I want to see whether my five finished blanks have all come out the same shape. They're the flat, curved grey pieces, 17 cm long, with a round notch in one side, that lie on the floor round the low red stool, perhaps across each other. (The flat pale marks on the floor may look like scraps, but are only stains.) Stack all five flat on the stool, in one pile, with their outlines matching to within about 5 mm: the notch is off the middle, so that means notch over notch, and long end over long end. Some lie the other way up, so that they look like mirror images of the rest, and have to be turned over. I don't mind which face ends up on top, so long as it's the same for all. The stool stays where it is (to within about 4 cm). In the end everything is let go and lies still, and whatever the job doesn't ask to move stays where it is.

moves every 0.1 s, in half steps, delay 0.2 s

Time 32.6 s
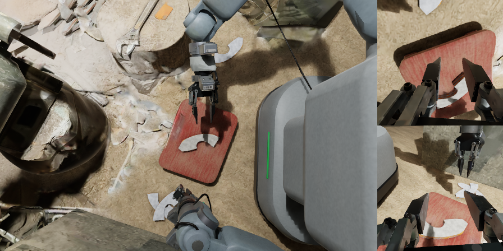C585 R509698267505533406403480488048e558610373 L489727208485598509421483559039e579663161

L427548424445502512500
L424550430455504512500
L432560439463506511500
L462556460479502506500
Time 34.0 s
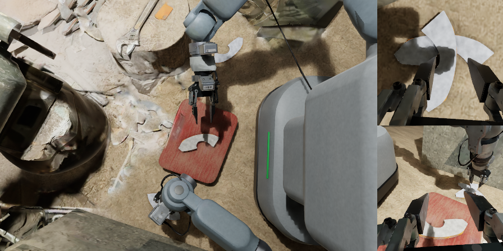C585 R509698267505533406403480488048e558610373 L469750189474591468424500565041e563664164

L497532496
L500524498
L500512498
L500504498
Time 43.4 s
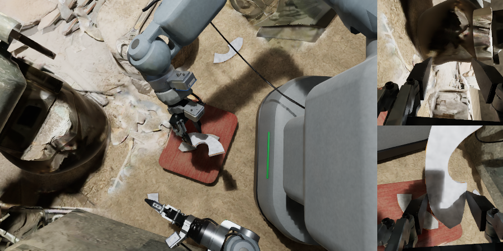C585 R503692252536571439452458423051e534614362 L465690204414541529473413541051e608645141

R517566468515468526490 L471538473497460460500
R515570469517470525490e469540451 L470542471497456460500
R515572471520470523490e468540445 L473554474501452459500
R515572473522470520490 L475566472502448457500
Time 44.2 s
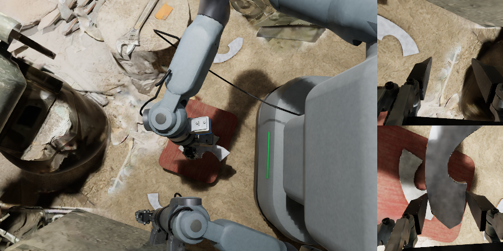C585 R505721243523595478506476403051e520626341 L457716189454587483412453497051e576666171

R503552483520470521490e455498431 L510630486527454457500
R500548488518468523490 L517626495529460460500
R503536493511478516490 L518594499523472469500
R508522490506486509490 L515562503518484478500e458490491
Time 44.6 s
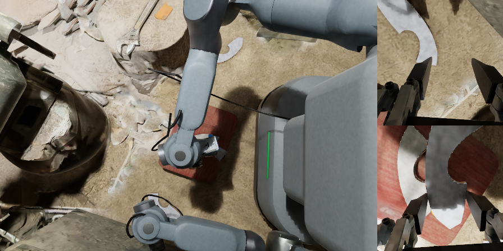C585 R504732240509600497530495405051e512628328 L458741186486599490409483461051e558666178

R504512497503494504490e487492486 L505528505510494490500e477494484
R505504495e488490492 L501508492
hold
hold
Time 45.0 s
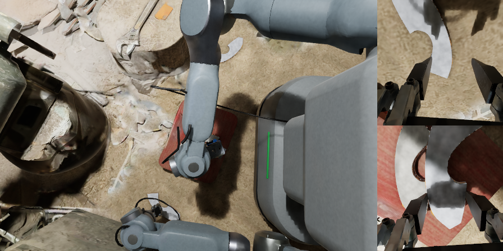C585 R505735239505600500536499407051e510628324 L460748186496600497411495454051e552665179

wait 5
R487506531501502504490 L511522504502496498500
R475512562501504508490 L521544504505494493500
R473526572503506508490 L521548502505496493500
R481534552501504506490 L512542498503496495500
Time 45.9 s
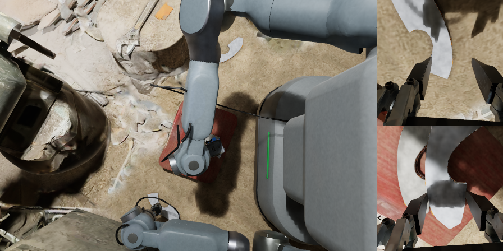C585 R502736244502600500535500406051e511627326 L461752187498600498412497453051e551665179

R493534528 L502528502e489496484
R499532516 L500522502e490496479
R501518506e495498493 L500512490
R501506504e493494495 L501504496
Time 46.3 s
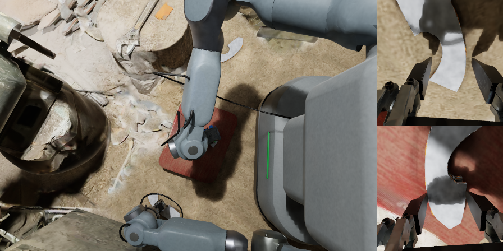C585 R499742251499600500533501406051e513627331 L462759187500600500413500451051e550665179

R501502504 L499500496
R500502502 L499500496
R500504502 L499500496
R501504504
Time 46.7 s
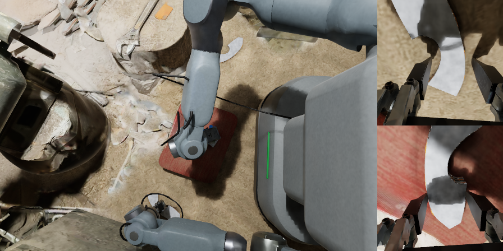C585 R499743251499600501533501406051e513627330 L462759187500600500413500451051e550664178

R501502504
hold
R500502502
R500502502500500500514 L500500498498500500460
R501500504500500500514 L500500500500500500460
R503482506500502500512 L500500500500502500460
R503464508500504498500 L500500500500502500470
R512452530491522483500 L500500500500500500470e497496482
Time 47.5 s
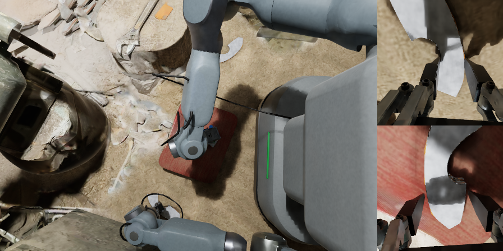C585 R500741251500600501532500405063e514625334 L462759187500600500413500451030e550664177

R520448555484542468500 L500500500500500500470e496496480
R521466584481556465500 L502482500
R526480587480560467500 L500464502
R536494597484564468500 L484430513498526513490
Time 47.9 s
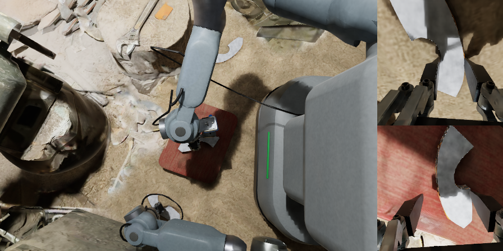C585 R504732260518598488506486401063e520620345 L463758187500600500413500451030e550664174

R538500597486566470500 L472406527496548525490
R538504597489568472500 L469402567493556530490
R537506601491570475500 L473410594489556528490
R537506601496572478500 L490432622488560525490e499496482
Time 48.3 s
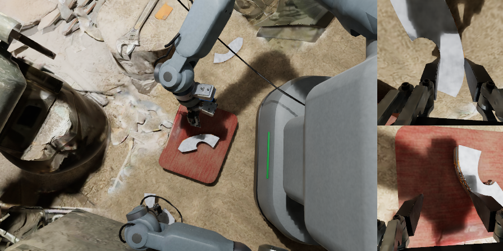C585 R513731280527588462450479416063e540612365 L457740194484599497403484481030e554664169

R541506602498572480500 L501450628487560521490e491494483
R542504598503572481500 L523464628485564517490
R545504600505572483500 L534468632484568515490
R546502595509572484500 L556474626485572509490
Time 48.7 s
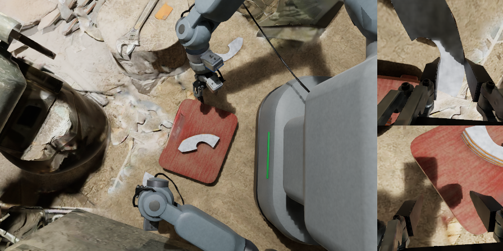C585 R519732298517585450415487449063e557604374 L458731216471596497406472520030e554663166

R548504597514572485500 L565472620487572504490e472490489
R551502592516568485500 L575472608487572498490e465488488
R554502594518568485500 L581476599489572494490
R550504595521568484500 L588484590492570489490
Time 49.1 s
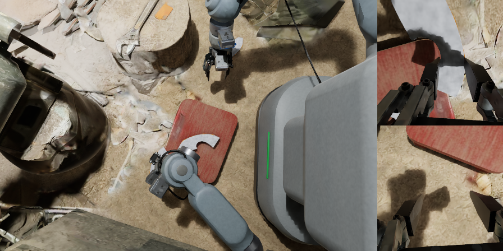C585 R527732320497589455400500507063e573591380 L473726242470595505434475571030e549662166

R552504594525566481500 L595492586494568487490
R549516589529564480500 L601508573493568483490
R546526587531562480500 L609522561490568479490e447484512
R538550562531558480500 L598530555488564480490e434480528
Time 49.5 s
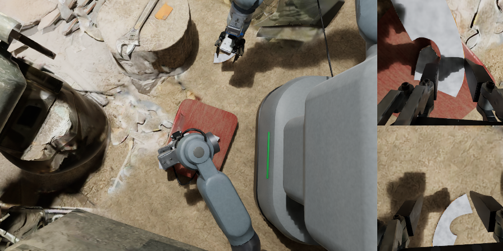C585 R535735340491597477416505555063e578585380 L494727258486598511475485596030e541660169

R529570546531556478500 L582532558487562482490
R517562513519536482500 L554522551488544488490
R505544507514520489500 L532512539491528494490e450480548
R499522506508510497500 L510504519495514497490e462482523
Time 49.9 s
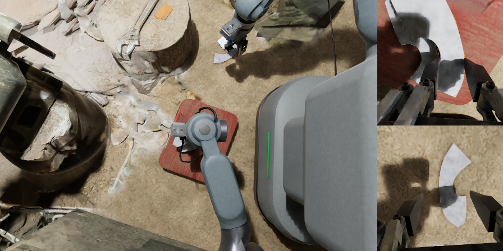C585 R540747348500600497440502580063e575590380 L510732268502600506510494599030e533657175

R500506500 L497500507
R501500506
R501500504 L501498504
R501500504 L501498504
